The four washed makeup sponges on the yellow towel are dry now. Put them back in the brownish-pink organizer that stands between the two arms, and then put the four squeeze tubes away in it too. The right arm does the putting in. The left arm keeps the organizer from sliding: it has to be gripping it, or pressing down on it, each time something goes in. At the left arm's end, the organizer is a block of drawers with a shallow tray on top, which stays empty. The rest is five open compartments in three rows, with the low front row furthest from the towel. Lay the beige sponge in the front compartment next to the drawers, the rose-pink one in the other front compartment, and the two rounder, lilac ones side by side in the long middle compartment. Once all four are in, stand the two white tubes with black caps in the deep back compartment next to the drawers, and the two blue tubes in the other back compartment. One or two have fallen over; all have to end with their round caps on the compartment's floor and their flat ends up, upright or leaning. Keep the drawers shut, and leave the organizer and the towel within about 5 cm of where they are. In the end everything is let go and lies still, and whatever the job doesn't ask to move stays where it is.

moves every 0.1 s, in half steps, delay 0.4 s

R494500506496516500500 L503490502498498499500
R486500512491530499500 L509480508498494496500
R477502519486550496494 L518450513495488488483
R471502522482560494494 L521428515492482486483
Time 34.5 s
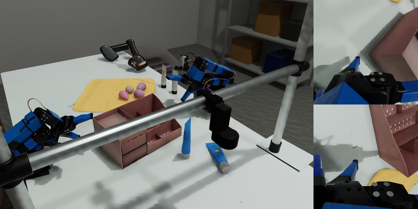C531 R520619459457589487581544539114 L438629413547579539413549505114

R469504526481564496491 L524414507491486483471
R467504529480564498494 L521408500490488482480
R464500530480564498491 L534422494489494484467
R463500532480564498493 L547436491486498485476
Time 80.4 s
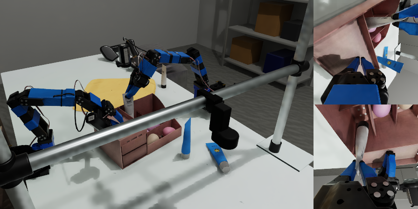C531 R475604429449582473456501590006 L474613410568570520433571481006

R496502500499498506495 L491518499498500511500
L491518499497500510500
R500494500 L491518499497500510500
R500494500 L491518499497500510500
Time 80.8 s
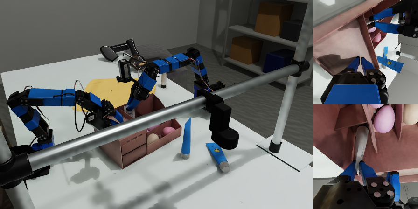C531 R475614428449582474456501590006 L474613410568570520433571481006

R497494501 L491518499497500510500
L491518499497500510500
L491518499497500510500
L491518499497500510500
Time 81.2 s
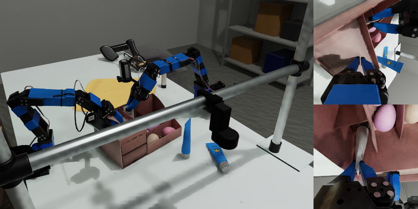C531 R475614428448581473455501589006 L474613410568570520433571481006

R496498507500504500518 L491518499497500510500
R494500515500506500518 L491518499497500510500
R497480512499504502516 L491520499498500511500
R504464509500502500505 L491520499497500510500
R504446516499506502500 L492520498497500510500
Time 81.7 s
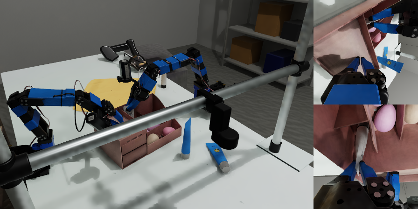C531 R475614428448581473455501589007 L474613410568570520433571481006

R502436524498508503500 L492518498497500510500
R497446556498520503500 L491518499497500510500
R494462582498530503500 L491520499498500511500
R501478612498540503506 L491520499498500511500
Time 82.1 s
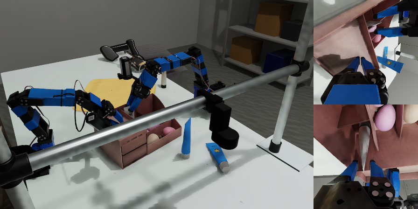C531 R476611430449582474456501590023 L474613410568570520433571481006

R514492631500548500506 L491518499497500510500
R522496636500554500505 L491520499497500510500
R527498632500554500500 L491520499497500510500
R533502633500558500500 L491518499497500510500
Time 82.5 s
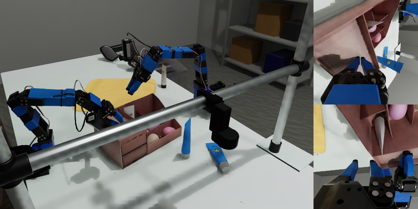C531 R475601443443580482470501596024 L474613410568570520433571481006

R536504632499560502500 L491518499497500510500
R539504632501560503500 L491520499497500510500
R544504630501560503500 L491520499498500511500
R552504628499560502505 L491518499497500510500
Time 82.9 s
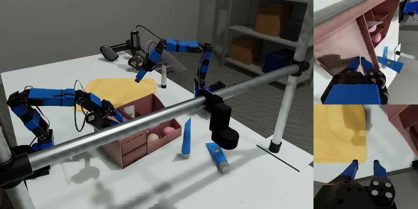C531 R481601471443582504508501600030 L474613410568570520433571481006

R557506624500560500505 L491518499497500510500
R558506611499554502500 L491520499497500510500
R554500601502548504500 L491520499497500510500
R548502579501538503500 L491518499497500510500
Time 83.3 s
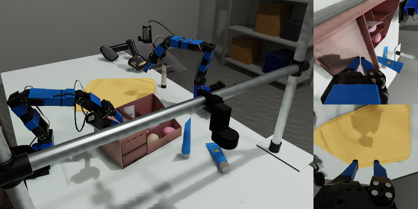C531 R489603498449582528548500587030 L474613410568570520433571481006

R541500564502530501500 L491518499497500510500
R530498543502520501500 L491518499497500510500
R522498529501516503500 L491518499497500510500
R511498516501510503500 L491518499497500510500
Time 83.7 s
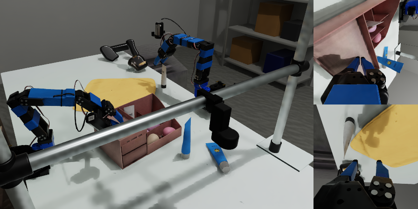C531 R501604519463582543576500565034 L474613410568570520433571481006

R504498509 L491518499497500510500
R500496504 L491518499498500511500
R500496504 L492518498497500510500
R500496504 L491520499497500510500
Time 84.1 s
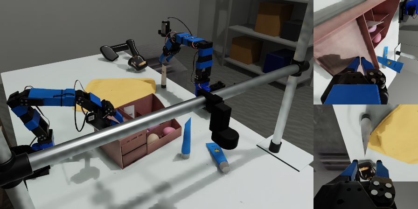C531 R507605527468582548583500555034 L474613410568570520433571481006

R500498504 L491518499498500511500
R501498503 L491520499498500511500
L491518499497500510500
L491518499497500510500
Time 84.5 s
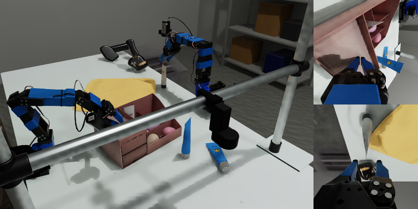C531 R507605527468582548584500555034 L474613410568570520433571481006

R499512502 L491518499497500510500
R500528500 L491518499498500511500
R502546497 L491518499498500511500
R502554497 L491518499497500510500
R503544495 L491518499497500510500
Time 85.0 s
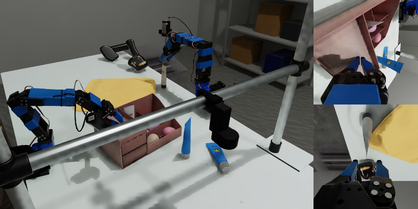C531 R507604528468581549584500554034 L474613410568570520433571481006

R505532496 L491518499497500510500
R491518488497494498479 L491518499497500510500
R477510480497488498479 L491518499498500511500
R482506483498490499473 L491518499498500511500
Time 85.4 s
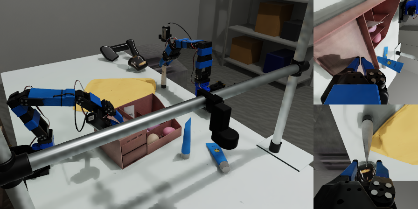C531 R506611528467580550584500554034 L474613410568570520433571481006

R493504491498496499483 L491518499497500510500
R500504496498498499494 L491518499497500510500
R500504496 L491518499497500510500
R500504496 L491518499497500510500
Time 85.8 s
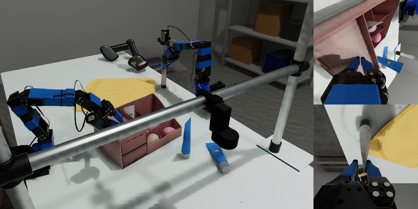C531 R505614527466580549583500556012 L474613410568570520433571481006

R499504495 L491518499497500510500
R499504497 L491518499497500510500
R499504497 L491518499497500510500
L491518499497500510500
L491518499497500510500
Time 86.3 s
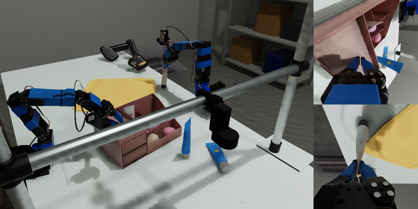C531 R504614527466580549582500557005 L474613410568570520433571481006

L491518499498500511500
L492518498497500510500
L491518499497500510500
L491518499498500511500
L491518499497500510500
R501482498 L491518499497500510500
R501466498 L492520498497500510500
R496428486502494501496 L492520498497500510500
R492394474505490503496 L491518499498500511500
R485382450511484509496 L491518499498500511500
R485394426508478510496 L491518499497500510500
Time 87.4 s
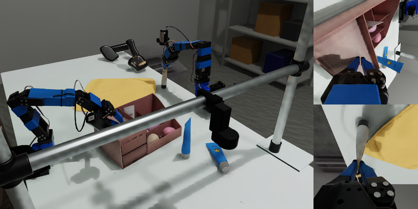C531 R504614526467582547582500558005 L474613410568570520433571481006

R483414407504470509496 L491518499497500510500
R480426396502466513496 L491520499497500510500
R479444386499460513496 L491520499497500510500
R479456381499454513496 L491520499498500511500
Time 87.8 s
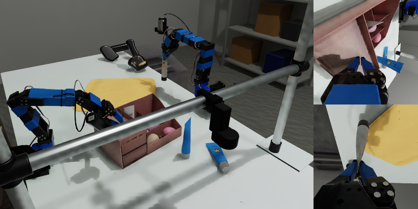C531 R503598516464584541575500566005 L474613410568570520433571481006

R480468377496448511496 L492518498497500510500
R480474377494446510496 L491518499497500510500
R479478378492444509496 L491518499498500511500
R479482378495442509496 L491520499498500511500
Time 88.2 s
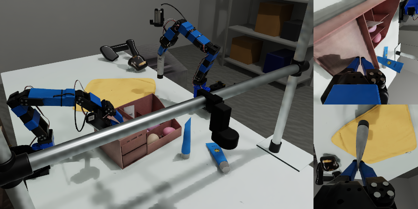C531 R499586493451583527554505584005 L474613410568570520433571481006

R476494379497442505496 L491520499497500510500
R472500382499442506496 L491520499497500510500
R468512397507446509496 L491518499497500510500
R466522413512446512496 L491520499498500511500
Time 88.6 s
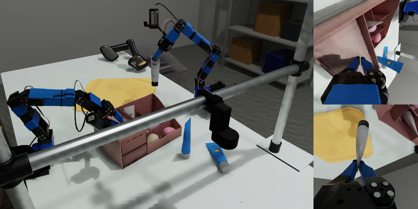C531 R494583466442581500515511598005 L474613410568570520433571481006

R466532431515452514496 L491518499498500511500
R466534443516456516496 L491518499497500510500
R478544466512472512496 L491520499498500511500
R488550481506486506496 L491520499498500511500
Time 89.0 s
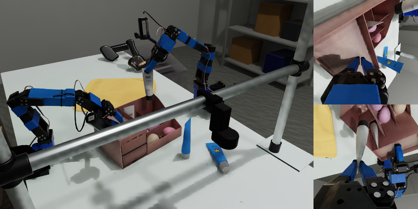C531 R489587443447582479475508596005 L474613410568570520433571481006

R499564490503492502496 L492518498497500510500
R506566490500494504496 L491518499497500510500
R508558495 L491520499498500511500
R505546499 L491518499497500510500
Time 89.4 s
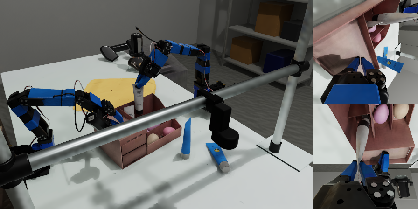C531 R483596433448581473450497586005 L474613410568570520433571481006

R503532499 L491518499497500510500
R500520500 L491518499498500511500
R499508502 L492518498497500510500
L492520498497500510500
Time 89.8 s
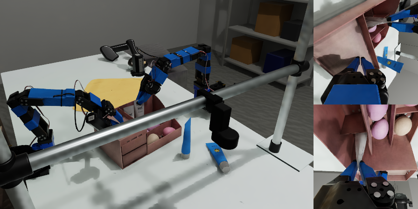C531 R484610431448580471447496584005 L474613410568570520433571481006

L491520499498500511500
L491518499498500511500
L491518499497500510500
L491520499497500510500
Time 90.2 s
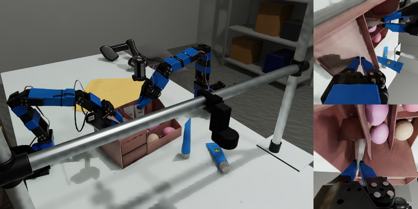C531 R484613431447579470446495584005 L474613410568570520433571481006

L491520499497500510500
L492520498497500510500
R496500507500504500519 L493520500498500511500
R492500514500506500519 L491520499498500511500
R496484511500504500516 L491520499497500510500
R500466507500502500505 L491520499497500510500
R505430508497504501505 L491518499497500510500
R503398506492506505500 L492520498497500510500
R504394498486512504506 L491520499498500511500
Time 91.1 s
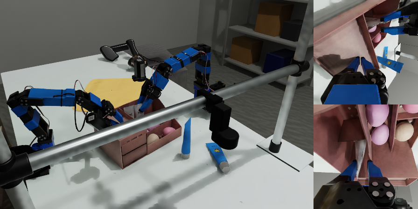C531 R484614431447580471447495585021 L474613410568570520433571481006

R507402492483518497505 L491520499498500511500
R527414478473526491508 L491518499497500510500
R544426468465530484506 L491520499497500510500
R568440452460530477509 L491520499498500511500
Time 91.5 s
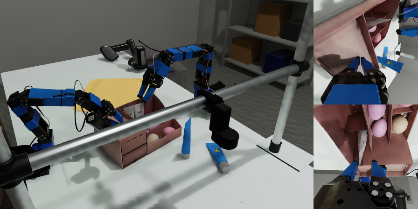C531 R486602433449582472449497586027 L474613410568570520433571481006

R582452439454532471507 L491518499497500510500
R593466432457526463509 L491520499497500510500
R600470429458524461506 L491520499498500511500
R603482431463522457508 L491520499498500511500
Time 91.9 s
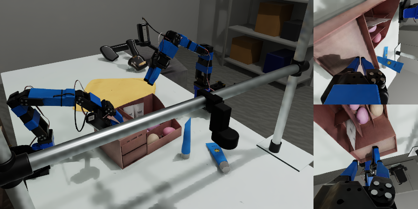C531 R493586429452581467469520593036 L474613410568570520433571481006

R601490434467522453506 L491518499497500510500
R595506445474528450508 L491518499497500510500
R586518453478530450505 L491520499498500511500
R577538468487534451506 L491518499498500511500
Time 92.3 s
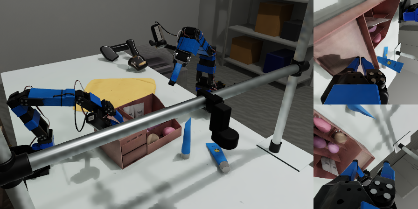C531 R512581414468582452502551586046 L474613410568570520433571481006

R570548479490536450500 L492518498497500510500
R560560489493540452500 L492518498497500510500
R554570499498542452500 L491518499498500511500
R546580508500542456500 L491518499497500510500
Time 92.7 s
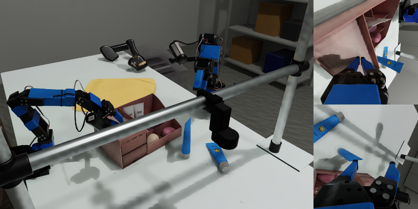C531 R531585403486581444542556571054 L474613410568570520433571481006

R540588514501542459500 L491518499497500510500
R531592523503542463500 L491518499497500510500
R524592526504540465500 L491516499497500510500
R516576524504532474500 L491518499497500510500
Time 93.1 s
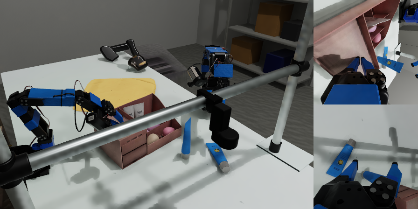C531 R543600401497582443579537550057 L474613410568570520433571481006

R510560522504522481500 L492518498497500510500
R508540514503516488500 L491516499498500511500
R505526508502510492500 L491518499498500511500
R503510502500506496500 L491518499497500510500
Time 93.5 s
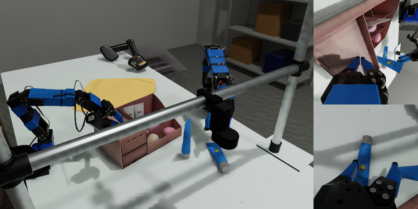C531 R549619405503583444597513523057 L474613410568570520433571481006

L492518498497500510500
R502496497 L491518499498500511500
R502496497 L491518499498500511500
R501496498 L491518499497500510500
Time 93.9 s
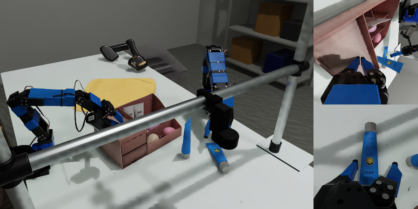C531 R550627408504584446599504513057 L474613410568570520433571481006

R499496497 L491518499497500510500
L492518498497500510500
L491518499498500511500
R501514498 L491518499498500511500
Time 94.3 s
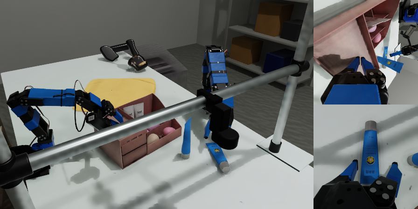C531 R550627408504584446599504513057 L474613410568570520433571481006

R500532500 L491518499497500510500
R501548503 L491518499498500511500
R500556504 L491518499498500511500
R499544506 L491518499497500510500
R499528506 L491518499497500510500
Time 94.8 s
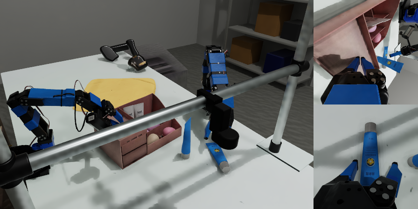C531 R550629407504583444599504512057 L474613410568570520433571481006

R500512500 L491518499497500510500
R500506500 L491518499497500510500
L491518499497500510500
L491518499497500510500
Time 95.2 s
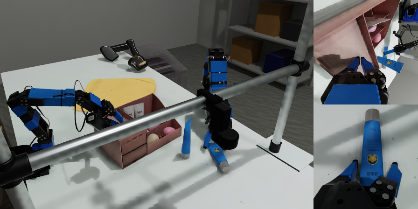C531 R550638408504584445599504512057 L474613410568570520433571481006

L491518499498500511500
L491518499497500510500
L491518499497500510500
L491518499497500510500
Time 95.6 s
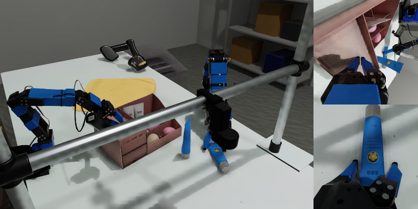C531 R550639408504584446599503512057 L474613410568570520433571481006

L491520499498500511500
L491518499498500511500
R500504500 L491518499497500510500
R500508500 L491518499497500510500
R500506500500500500460 L491520499498500511500
R501506503502500501460 L492518498497500510500
R500506504504500500460 L491520499498500511500
R500506504504500500463 L491520499498500511500
R501504503502500501463 L492520498498500511500
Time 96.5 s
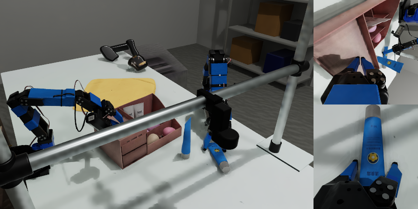C531 R550640408504583445599504512052 L474613410568570520433571481006

R500504504503500499463 L491518499497500510500
R500504504 L491520499498500511500
R500504504 L491518499497500510500
R501504503 L491520499497500510500
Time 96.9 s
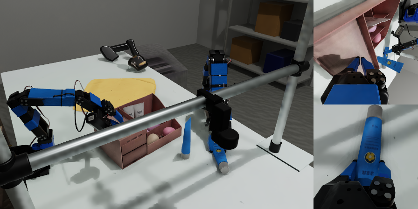C531 R550640407504583444599504512038 L474613410568570520433571481006

R501504503 L491520499498500511500
R499502502 L491520499498500511500
L491520499497500510500
L491520499497500510500
L492518498498500511500
R500484500 L491518499497500510500
R500468500 L491520499498500511500
R494434494496492507490 L492520498498500511500
R490404482489482515490 L491518499497500510500
R483390474482466527490 L491520499498500511500
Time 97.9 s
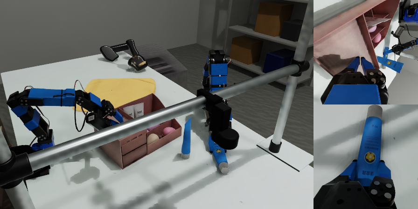C531 R550639407504583444599504512038 L474613410568570520433571481006

R478386471479454536490 L491518499497500510500
R468394479480452542490 L491518499498500511500
R462404489482454543490 L491518499498500511500
R455416501485458545490 L491520499498500511500
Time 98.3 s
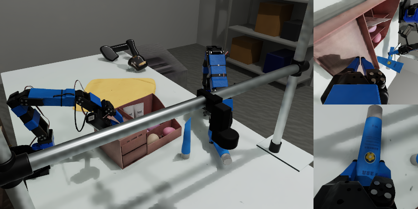C531 R550629409503586450597510523038 L474613410568570520433571481006

R450424510488460548490 L491520499497500510500
R441434521493462552490 L491518499497500510500
R436440530495464553490 L492518498497500510500
R430450540501470554490 L491520499498500511500
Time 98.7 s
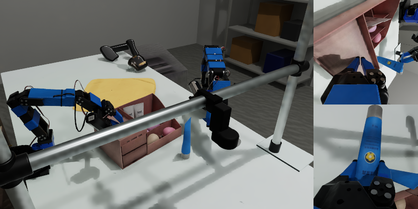C531 R543612407497584445574538555038 L474613410568570520433571481006

R424456546506472557490 L491518499498500511500
R419466555513476556490 L491518499498500511500
R417470563519480555490 L491518499497500510500
R416474564523482555490 L491518499497500510500
